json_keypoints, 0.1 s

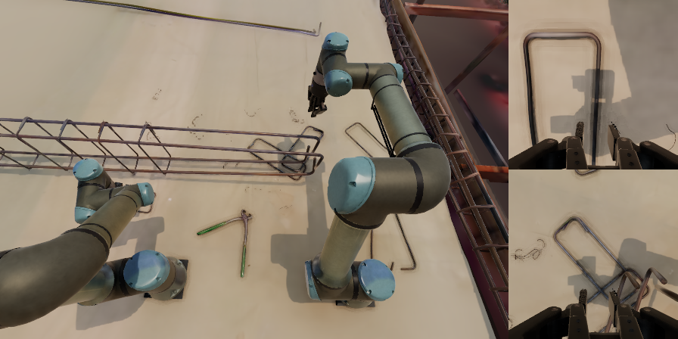R 627 -198 255, 1 2 -100, -96 -28 -2, 28. L 266 593 50, 1 14 -99, -100 9 0, 30. Camera -108 21 1030, 50 1 -86, 4 -100 1
{"right": {"points": [625.4, -200.8, 374.8, 649.5, -191.3, 255.2, 603.6, -204.7, 254.5]}, "left": {"points": [265.1, 576.0, 168.6, 241.1, 595.1, 49.8, 291.3, 590.7, 49.7]}}

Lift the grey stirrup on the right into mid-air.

{"right": {"points": [667.6, -324.2, 311.6, 692.4, -324.9, 191.8, 644.5, -320.2, 191.5]}, "left": {"points": [265.2, 575.8, 168.6, 241.5, 595.0, 49.9, 291.1, 590.7, 49.7]}}
